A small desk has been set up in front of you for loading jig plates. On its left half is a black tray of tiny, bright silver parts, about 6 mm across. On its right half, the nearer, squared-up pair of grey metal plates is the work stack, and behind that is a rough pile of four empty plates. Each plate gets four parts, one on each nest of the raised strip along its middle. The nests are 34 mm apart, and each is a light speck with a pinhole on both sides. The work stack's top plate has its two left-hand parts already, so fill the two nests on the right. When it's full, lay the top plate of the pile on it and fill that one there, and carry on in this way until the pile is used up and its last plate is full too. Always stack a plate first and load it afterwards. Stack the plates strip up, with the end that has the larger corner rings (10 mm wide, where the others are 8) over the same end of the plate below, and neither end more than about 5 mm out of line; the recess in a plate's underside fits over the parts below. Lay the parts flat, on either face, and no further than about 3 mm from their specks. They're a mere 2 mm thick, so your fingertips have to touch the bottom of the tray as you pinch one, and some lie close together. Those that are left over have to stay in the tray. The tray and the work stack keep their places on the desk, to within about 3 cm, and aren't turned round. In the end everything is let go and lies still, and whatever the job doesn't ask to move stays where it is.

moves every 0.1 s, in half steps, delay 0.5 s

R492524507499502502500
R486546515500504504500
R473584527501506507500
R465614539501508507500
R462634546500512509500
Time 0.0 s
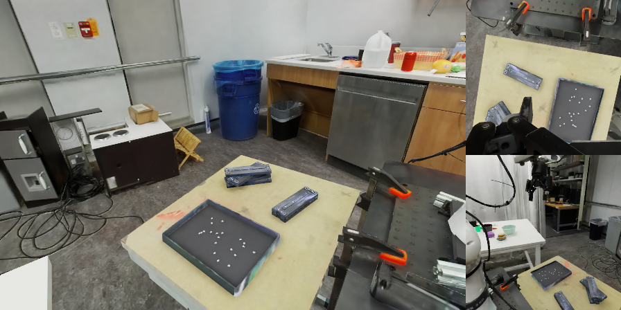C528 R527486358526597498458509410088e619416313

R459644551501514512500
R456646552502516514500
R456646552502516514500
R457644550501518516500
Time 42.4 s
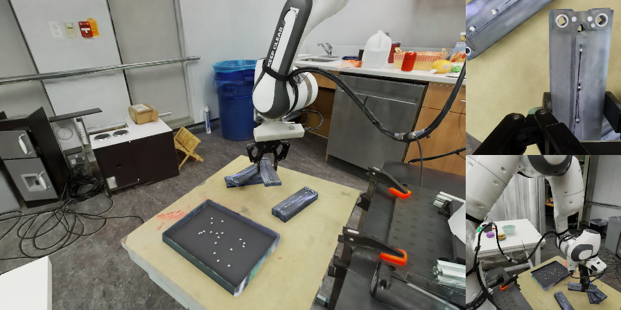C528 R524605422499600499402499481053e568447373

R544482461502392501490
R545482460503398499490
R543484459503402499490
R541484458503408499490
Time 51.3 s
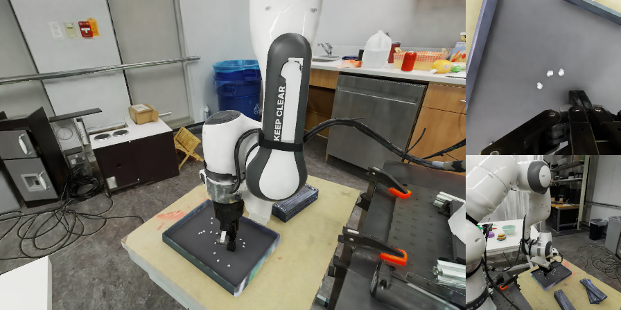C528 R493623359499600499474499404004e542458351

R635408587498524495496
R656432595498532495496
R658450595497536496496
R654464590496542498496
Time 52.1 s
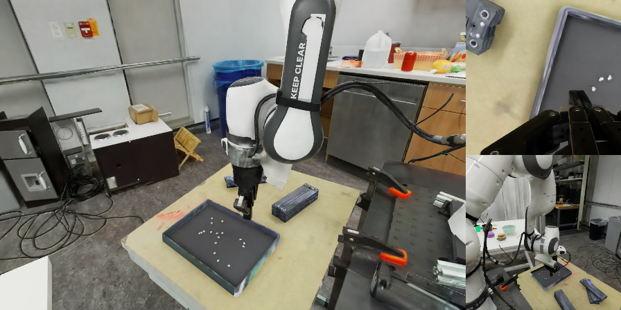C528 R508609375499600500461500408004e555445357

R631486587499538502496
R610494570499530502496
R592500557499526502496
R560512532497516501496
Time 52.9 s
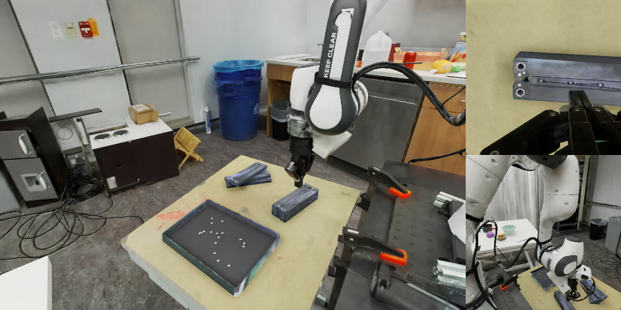C528 R548608406500600500427500432004e575442373

R498516499
R499508502
hold
R500502500
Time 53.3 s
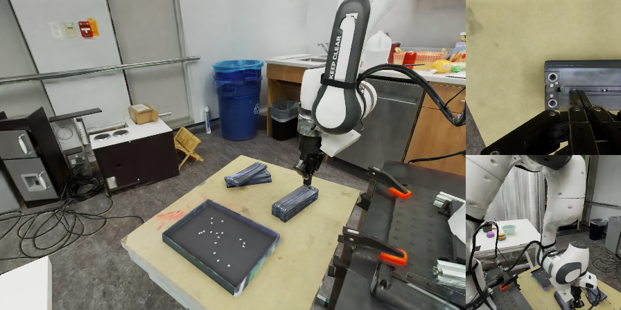C528 R554611409500600500423500436004e578443377

hold
R501504498
R501504498
R501506498
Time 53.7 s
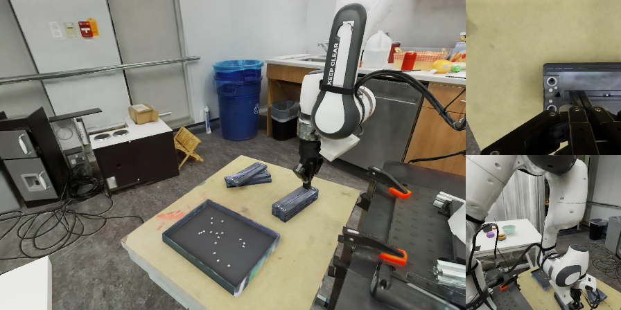C528 R554613409500600500423499436004e577446378

R500506500
R500506500
R500506500
R500504500
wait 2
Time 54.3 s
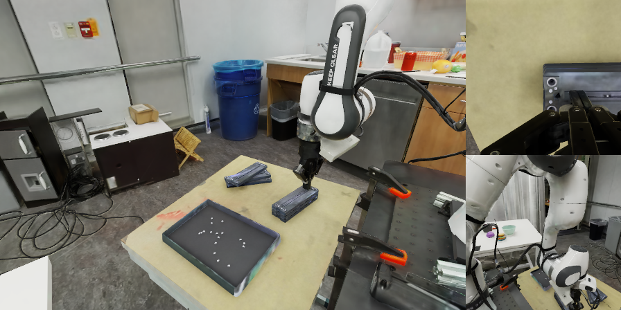C528 R554614409500600499423499436004e577446379

hold
hold
R500500500500500500514
R500500500500500500512
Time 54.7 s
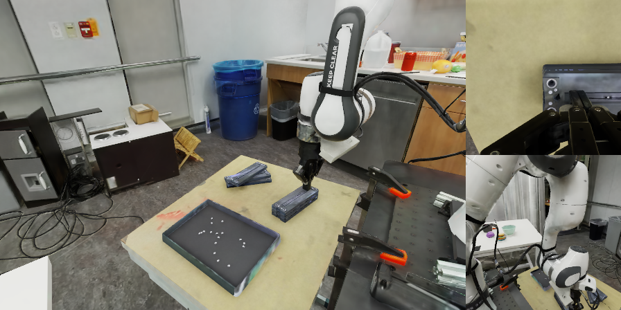C528 R554614409500600499423499436004e576447379

R500500500500500500511
hold
R500474500
R500448500
R470432476
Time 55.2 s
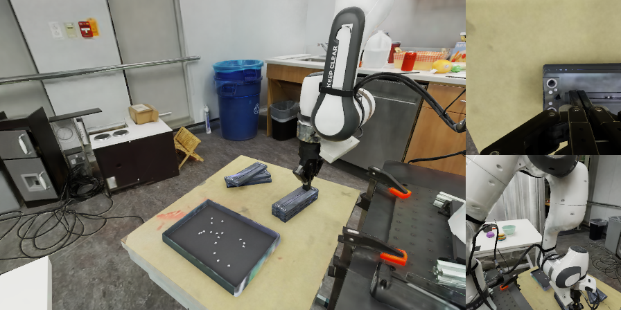C528 R554614409500600499423499436009e576447379

R440420450
R410430415
R392444393
R383460381497504496500
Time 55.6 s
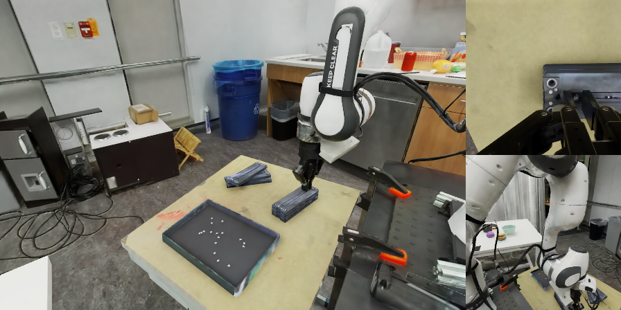C528 R554614409499600500423499436016e576446378

R383472381498504495500
R387482386496504494500
R388488393496504494500
R386496401498504495500
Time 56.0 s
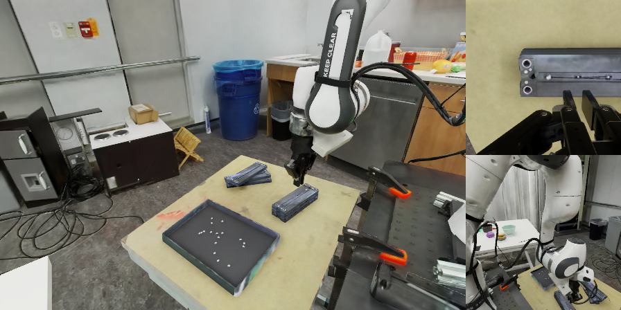C528 R544607405497600501424498435016e575442373

R385508407498506495500
R392532413498506495500
R400554419498504495500
R427570439498504495500
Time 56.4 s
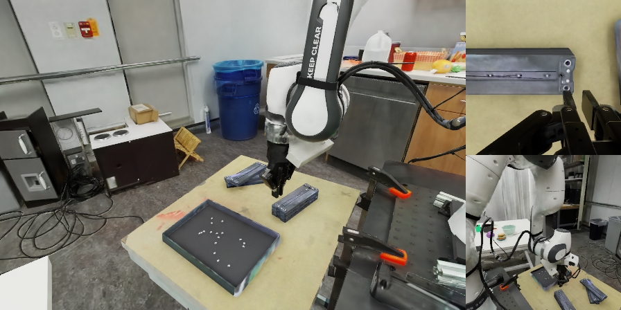C528 R525605388497600500424498435016e565440362

R451580460499504493500
R475574483499504493500
R487562498500504496500
R494546504
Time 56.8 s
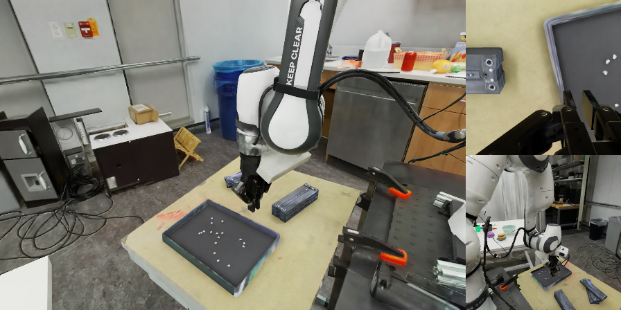C528 R507606374497600500424498435016e556442353

R494534504
R493520501
R494510499
R495504497
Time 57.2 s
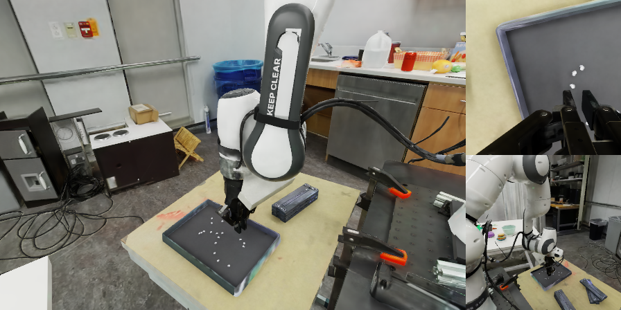C528 R500616367498600499424498435016e547451351

R495502497
R497500496
R497500496
R497502496
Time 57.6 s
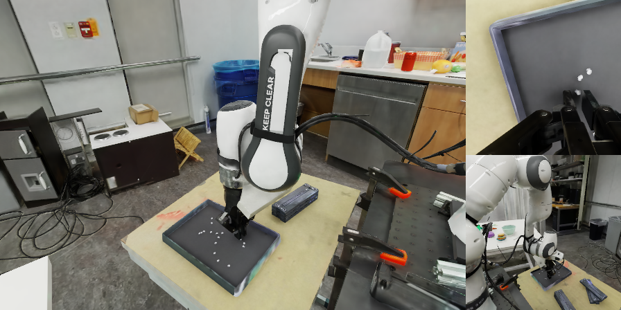C528 R500621368499600499424499435016e545455352

R497502496
R499504497
R500506500
R502508501
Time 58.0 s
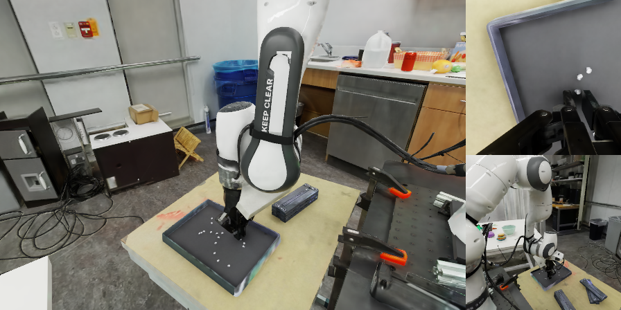C528 R499621368499600499424499436016e544456352

R502508501
R501508503
R499508502
R499504502
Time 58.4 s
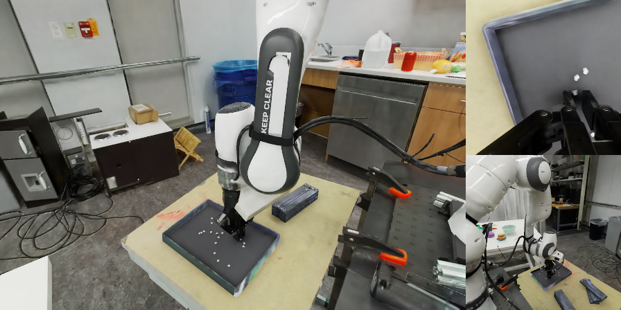C528 R499622367499600499423499436016e544456352

hold
hold
hold
R500500500500500500484
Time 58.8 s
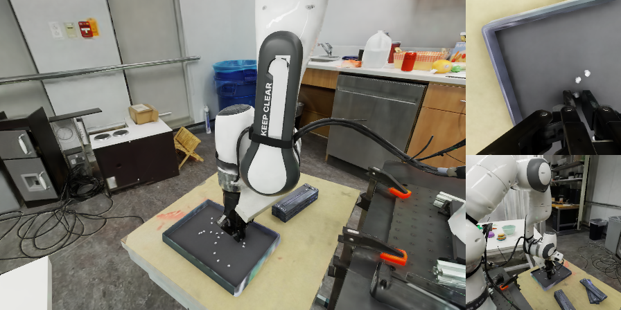C528 R499623367499600499423499436016e543457352

R500500500500500500484
R500500500500500500487
hold
R500474500
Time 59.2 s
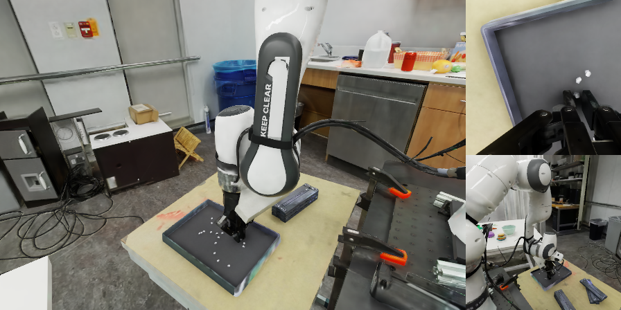C528 R499623368500600499423499436016e543457352

R500448500
R524418519
R552390535
R597394557
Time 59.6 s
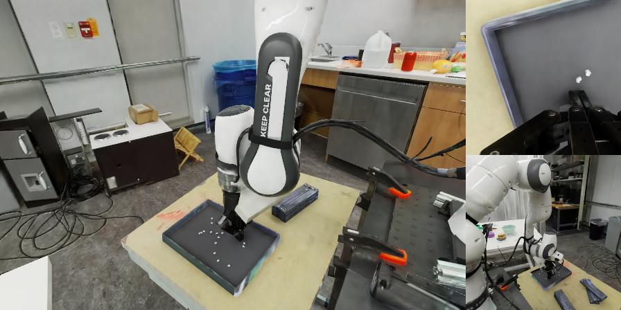C528 R499623368499600500423499436004e543457352

R630406576
R653430587496496494496
R658450590496494496496
R656464586497492496496
R648472585498492499496
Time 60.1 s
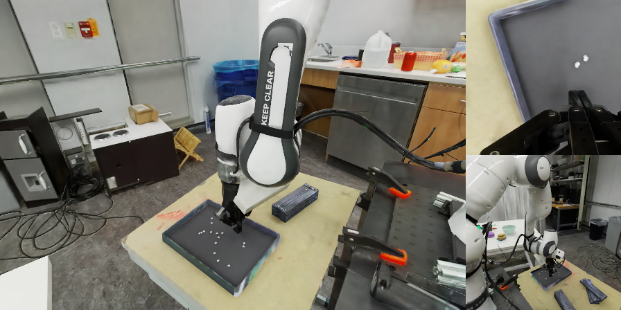C528 R499616371497600501422498438004e547452352

R637480579498490499496
R630486576497490501496
R607494562499490502496
R587502550499490502496
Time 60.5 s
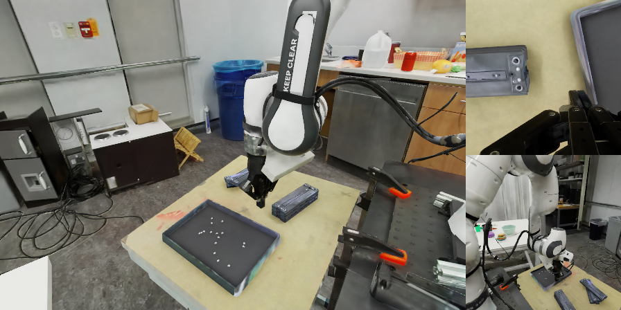C528 R517609385499600500420500440004e558444359

R556512526499490502496
R533522510499490502496
R515528496499490502496
R507528495497490501496
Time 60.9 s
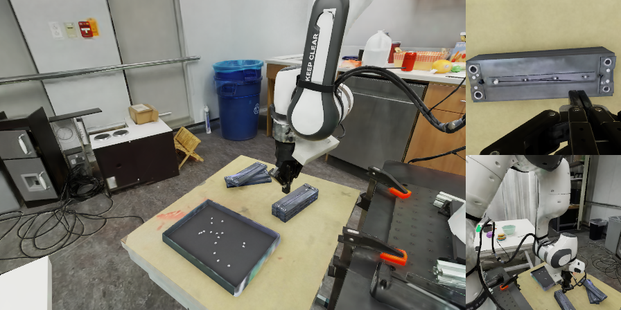C528 R537608399500600500420500440004e568442368

R504520497497490501496
R502512501499490502496
R501506503499492502496
R504502502499492502496
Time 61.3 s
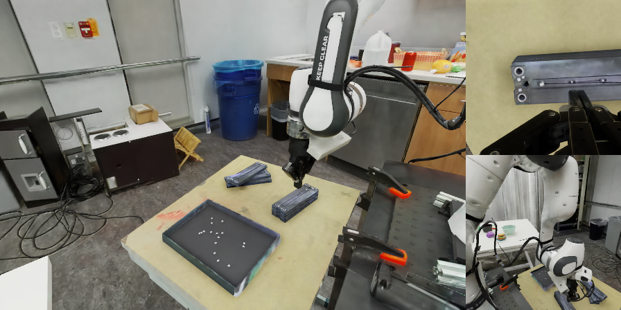C528 R546610405500600500420500440004e572443373

R504502502499492502496
R504500502499492502496
R504502502499492502496
R504504502
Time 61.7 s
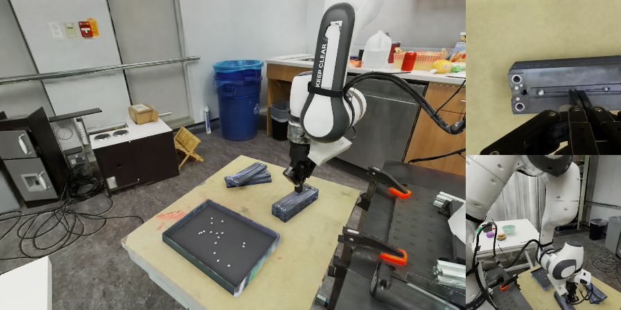C528 R546613404500600500420500439004e571446375

R501506498
R497506496
R496506496
R495506497
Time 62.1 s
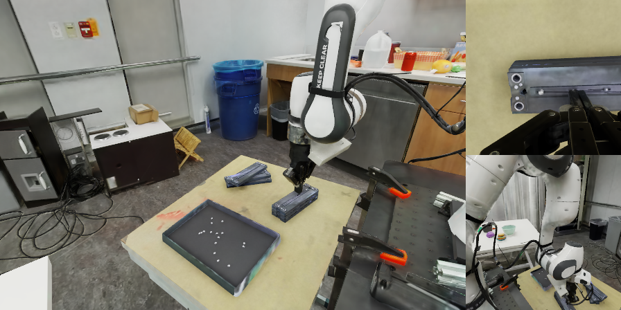C528 R546613405500600500422500438004e571446375

R495504497
R495502497
R495500497
R495500497
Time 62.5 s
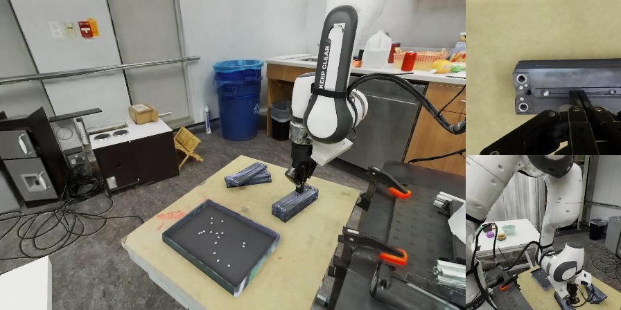C528 R547614405499600500423499436004e572447376

R495500497
R496500498
hold
hold
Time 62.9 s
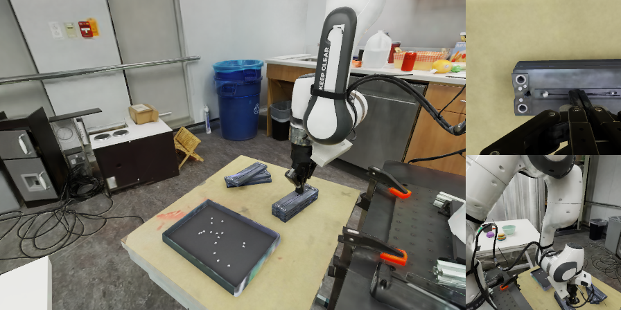C528 R547614405499600500423499436004e572447376

hold
hold
hold
hold
R501500498501500498514
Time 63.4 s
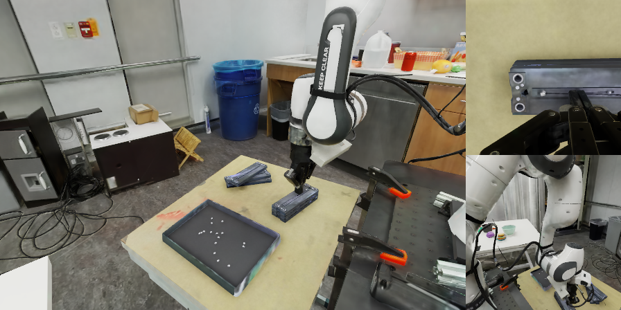C528 R547614405499600499423499436004e572447376

R501500498501500498512
R501500498501500498511
R500500500
R498472499
R498446499
R462430488501504498500
R428420471499506497500
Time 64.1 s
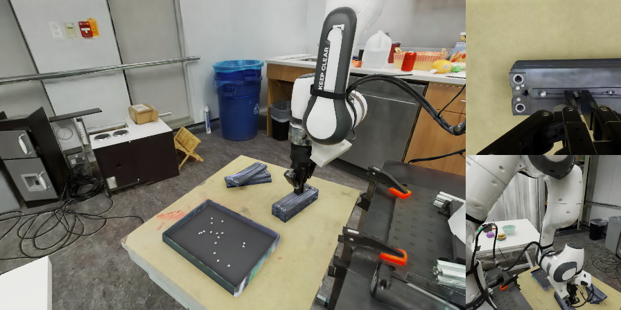C528 R547614405499600499423499436015e572447376

R390430452499512497500
R365446439497518496500
R353466436497524496500
R350480439497528496500
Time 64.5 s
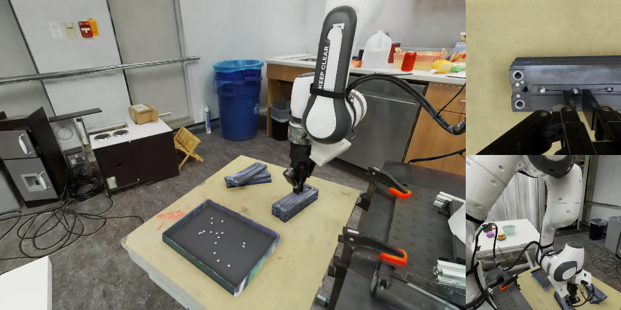C528 R546613405499600500423499436016e572446375

R353490445497532496500
R353498449497534496500
R353514454497534496500
R352526456497534496500
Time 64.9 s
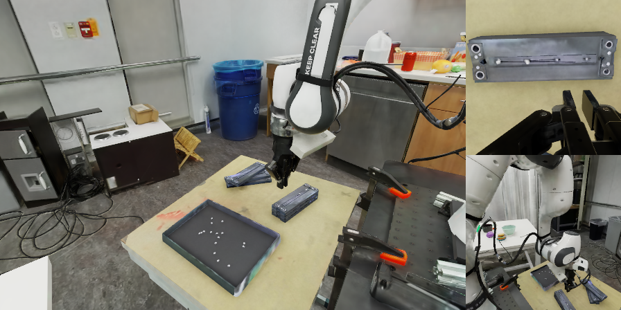C528 R530605400498600501421499438016e569441367

R361548460498532495500
R370564464498530495500
R402578476498526495500
R429584485498522495500
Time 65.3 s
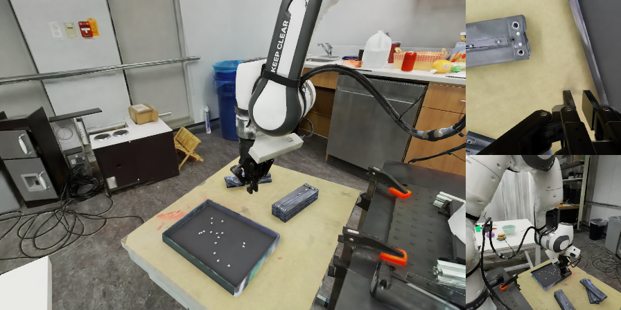C528 R507602391497600501415498448016e560442359

R462578496498516495500
R480566504498512495500
R488548505499510497500
R491532504499510497500
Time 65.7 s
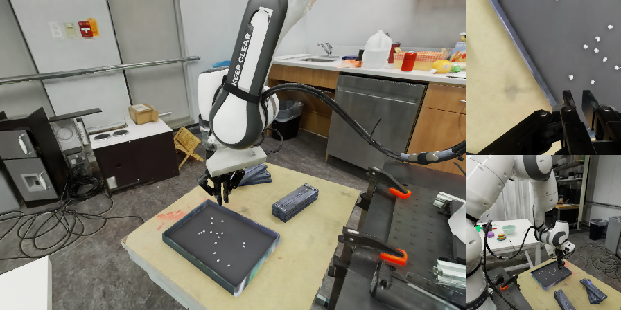C528 R486607384497600500409498459016e550450354

R492518503501508498500
R491508500500508500500
R494502499500508500500
R495500497500508500500
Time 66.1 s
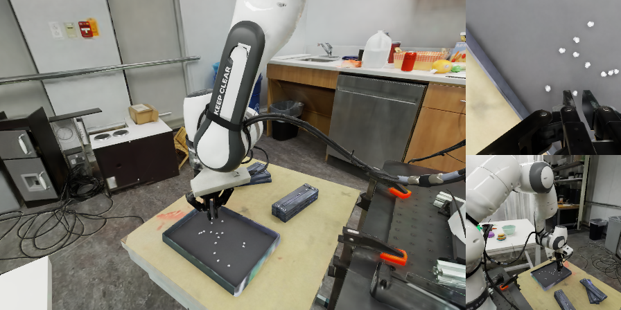C528 R480618383499600500407499463016e543460354

R495500497500508500500
R495502497500506500500
R496502498
R498504499
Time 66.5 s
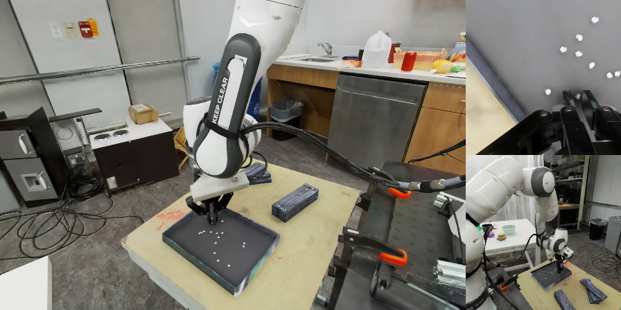C528 R480621383499600500407499464016e541464355

R500504500
R500506500
R500508500
R498508499
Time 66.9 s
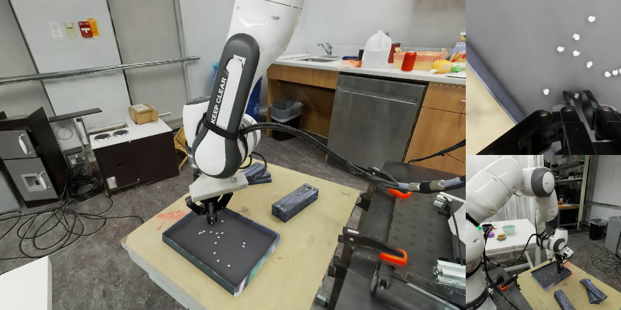C528 R479621383499600500406499466016e541464355

R498508499
R498508499
R498506499
R497504501
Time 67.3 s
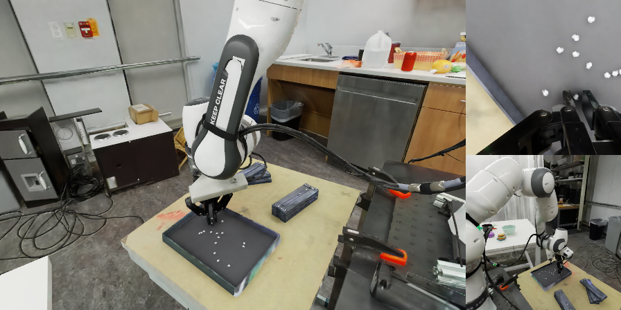C528 R479622383499600500406499466016e541464355

hold
hold
hold
hold
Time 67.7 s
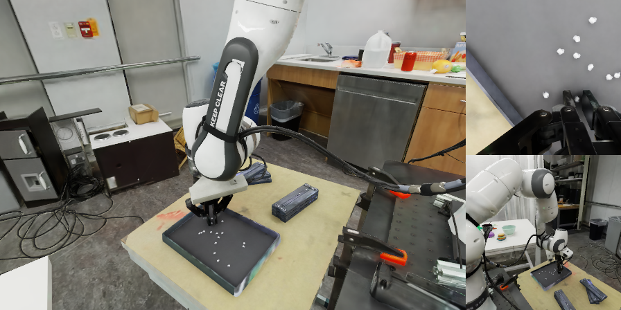C528 R479623383499600500406499466016e540465355

hold
hold
hold
hold
R500502500500500500484
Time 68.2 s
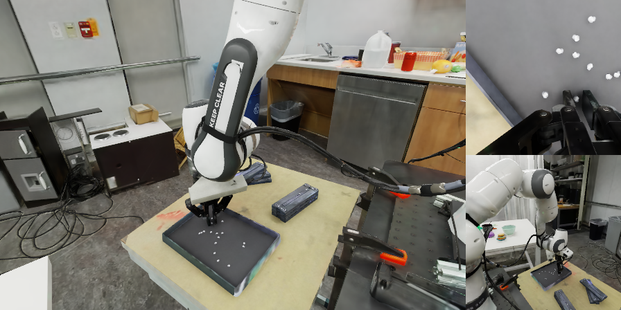C528 R479623383499600500406499466016e540465354

R500502500500500500484
R501502498500500500486
hold
R501476498
R501448498
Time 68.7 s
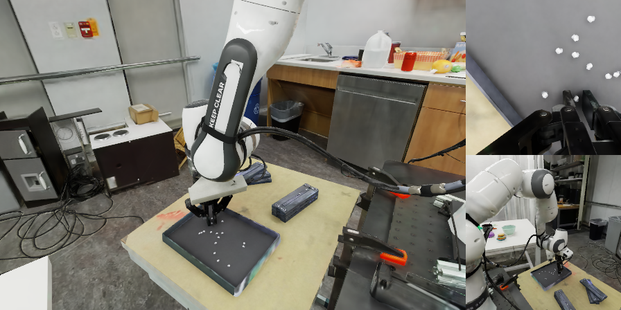C528 R479623383499600500406499467015e540465354

R533418505500498500496
R565388512498494499496
R616390522499488497496
R657400527497480496496
R683422531497474496496
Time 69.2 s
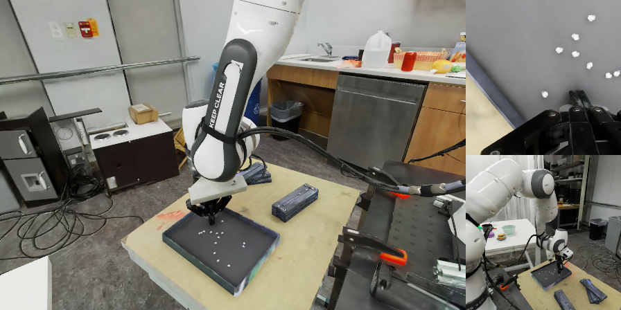C528 R479623383499600500406499467004e541464354

R695440530496468498496
R694454527498462499496
R690462523497460501496
R679468518497460501496
